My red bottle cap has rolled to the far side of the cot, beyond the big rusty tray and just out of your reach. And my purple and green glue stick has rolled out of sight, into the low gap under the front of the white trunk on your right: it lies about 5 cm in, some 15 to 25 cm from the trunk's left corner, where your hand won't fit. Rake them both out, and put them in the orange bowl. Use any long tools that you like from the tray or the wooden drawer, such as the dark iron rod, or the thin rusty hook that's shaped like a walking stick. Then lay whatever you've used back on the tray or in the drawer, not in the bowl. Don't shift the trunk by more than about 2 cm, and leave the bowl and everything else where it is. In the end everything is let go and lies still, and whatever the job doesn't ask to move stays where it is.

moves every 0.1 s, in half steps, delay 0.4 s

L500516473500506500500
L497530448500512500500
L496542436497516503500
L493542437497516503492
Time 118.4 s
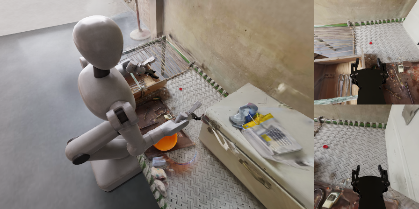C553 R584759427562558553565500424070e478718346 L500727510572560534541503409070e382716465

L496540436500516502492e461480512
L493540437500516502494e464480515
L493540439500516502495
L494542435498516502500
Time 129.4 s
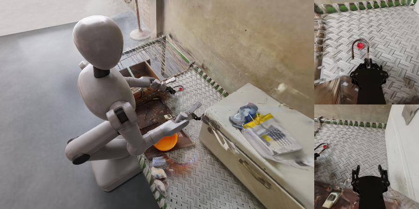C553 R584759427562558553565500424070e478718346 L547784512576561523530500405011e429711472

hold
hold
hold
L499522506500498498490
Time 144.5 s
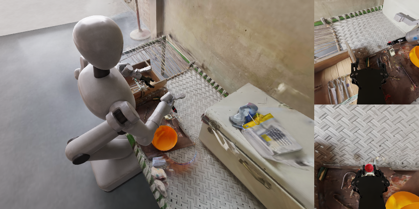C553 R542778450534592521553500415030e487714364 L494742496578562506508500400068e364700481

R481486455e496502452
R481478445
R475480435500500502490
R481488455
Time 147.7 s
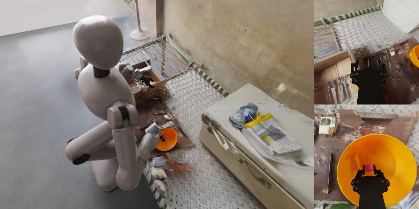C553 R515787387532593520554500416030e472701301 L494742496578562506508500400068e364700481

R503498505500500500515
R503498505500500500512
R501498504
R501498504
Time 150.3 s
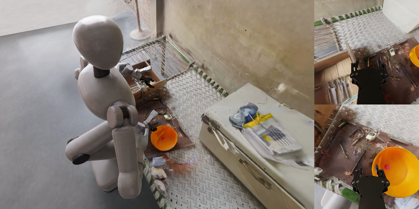C553 R494767403534577554582504443048e475690292 L494742496578562506508500400068e364700481

R439524509505486495500
R464514504502492498500
R474516498502494498500
R474518498505494497500
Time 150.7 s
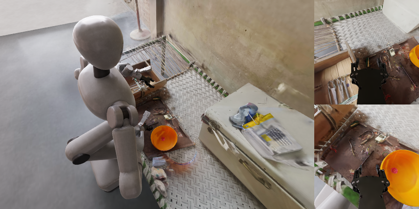C553 R484769406531570564589502455053e475690292 L494742496578562506508500400068e364700481

R468522495504494499500
R475518494502494498500
R479514495
R482512498502496498500
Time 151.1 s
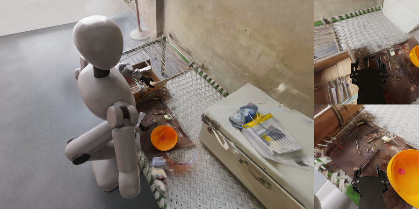C553 R477772407529568568592501460053e473692293 L494742496578562506508500400068e364700481

R484510499
R486510497500496500500
R486508497502496498500
R488508497e488500499
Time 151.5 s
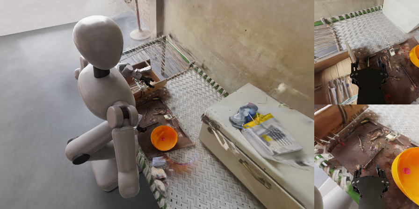C553 R472776407528566570593500463053e472692293 L494742496578562506508500400068e364700481

R490506498
R496502499
hold
hold
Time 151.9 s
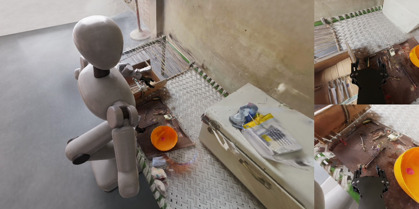C553 R470777406527564572594500465053e471693293 L494742496578562506508500400068e364700481

hold
R512526509500506500500
R521548517500514500500
R522544519500514500500
R517536516500510500500
R516532512500508500500
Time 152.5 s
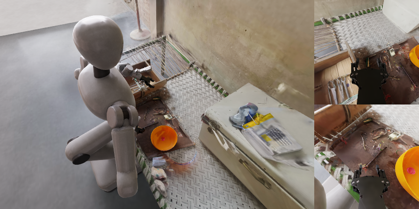C553 R469778406527564572594500465053e470693293 L494742496578562506508500400068e364700481

R512524509500506500500
R508520508
R507518508
R505512505
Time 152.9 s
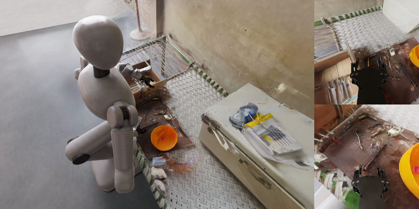C553 R472786409532564570591500458053e465699298 L494742496578562506508500400068e364700481

R508508500500504500483
R513506495500508500483
R512506492500508500488
R510508490498506500483
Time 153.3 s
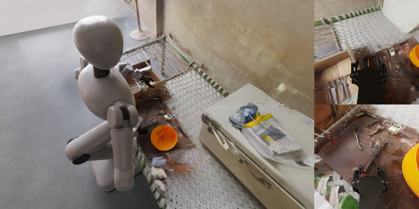C553 R473791411534564569590500456053e464702301 L494742496578562506508500400068e364700481

R513512488498508500485
R511512488498506502490
R504510491498504502475
R502508490498502502477
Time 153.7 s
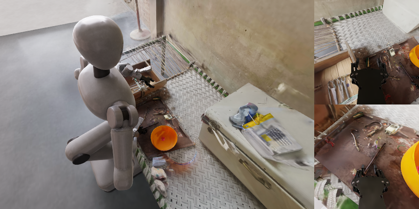C553 R475791411536563568588500453037e463703302 L494742496578562506508500400068e364700481

R497508493498500502486
R497506493498500502491
R497506493498500500491
R497506493498500500491
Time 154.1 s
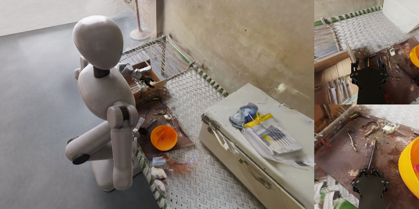C553 R477792410539563567586500450015e462703302 L494742496578562506508500400068e364700481

R497506495
R497504495
R497504495
R497504495
R497504495
R497504495
R497504495
R497504495
R497504495
R497504495
R497504495
R497504495
R497504495
R504462499
R511422505496498501491
R530394513
R543392509502502500491
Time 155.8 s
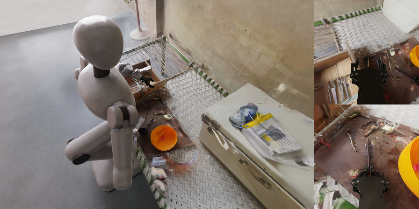C553 R477792410539563567586500449009e463702302 L494742496578562506508500400068e364700481

R555422492502510500491
R563448483502516498491
R565464473500518500491
R568472472500518500491
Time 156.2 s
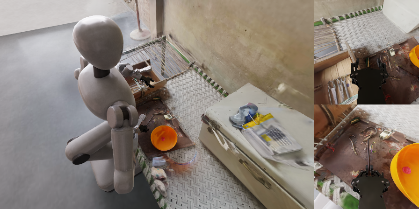C553 R480779410538567564587500450009e466698297 L494742496578562506508500400068e364700481

R568482470500518498491e501482486
R568486468500518498491e501484488
R543488481502512498491
R545486479500510498491
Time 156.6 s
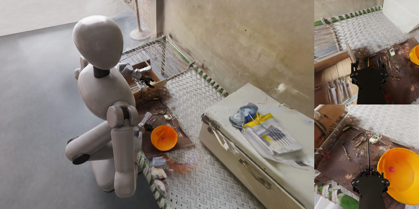C553 R490770406542567560582500442009e469693293 L494742496578562506508500400068e364700481

R554488469500514500491
R570486462500518498491
R544490479500510498491
R542490476501510496491
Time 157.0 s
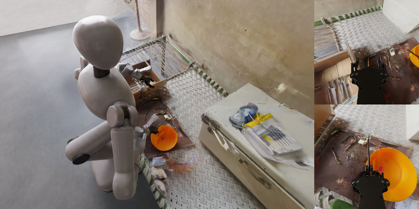C553 R502769399549568554574500433009e470689291 L494742496578562506508500400068e364700481

R550490466502516498491
R563490456503518497491
R543492473501510496491
R539494472500510498491
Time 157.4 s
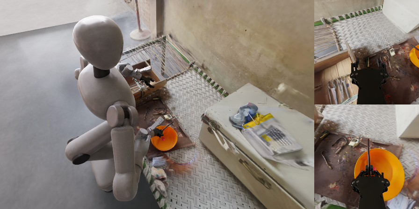C553 R512768392553569549567500426009e472686289 L494742496578562506508500400068e364700481

R549492462502514498491
R561492454501516496491
R539494472500510498491
R539492472500510498491
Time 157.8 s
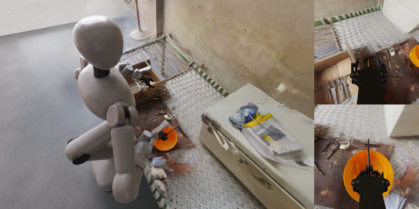C553 R521768385558569544561499421009e473683287 L494742496578562506508500400068e364700481

R549492462502514498491e495488493
R559492454501516496491e495488493
R537494471500510498491
R539494472500510498491
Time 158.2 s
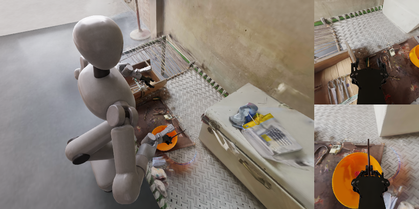C553 R529768377562569538553499415009e475680286 L494742496578562506508500400068e364700481

R549496462502514498491
R559496454503516497491
R539494472501510496491
R537504473501508496491
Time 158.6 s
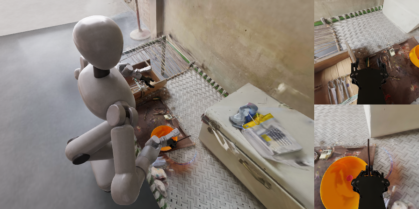C553 R538768369565569532545499411009e475678284 L494742496578562506508500400068e364700481

R547516463503510497491
R557518455501512496491
R538506476501508496491
R530520484503502495491e488524510
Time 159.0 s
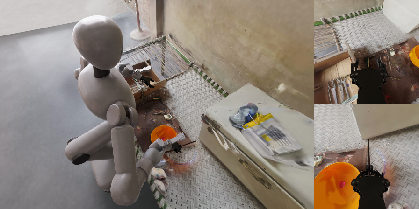C553 R547768361568569526536500407009e476677284 L494742496578562506508500400068e364700481

R531540480504498493491e486534515
R537552469502498492491
R526530485
R528530494
